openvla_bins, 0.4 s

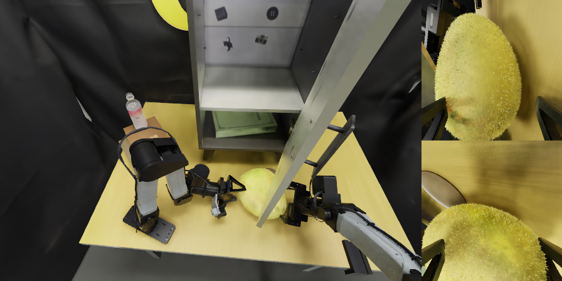R 271 228 732, -39 15 91, -23 94 -25, 97. L 106 207 762, 97 20 17, -25 60 75, 98. Camera 781, 0 -64 -77

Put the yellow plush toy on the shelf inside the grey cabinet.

128 127 128 128 128 128 255 148 127 126 128 129 127 255
